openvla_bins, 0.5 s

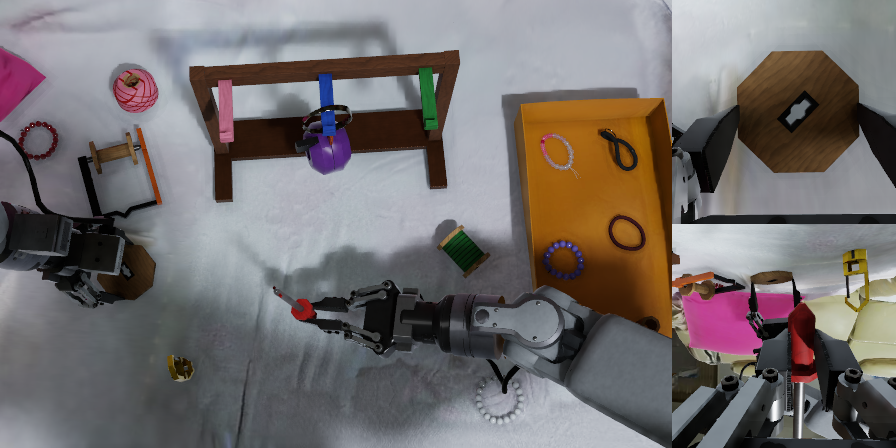R -35 113 1153, -94 -3 35, -15 94 -29, 16. L -289 64 1251, 42 23 88, -11 97 -20, 75. Camera 1229, 0 -32 -95

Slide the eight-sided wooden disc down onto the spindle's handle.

128 128 128 128 128 128 0 129 127 123 128 128 128 90
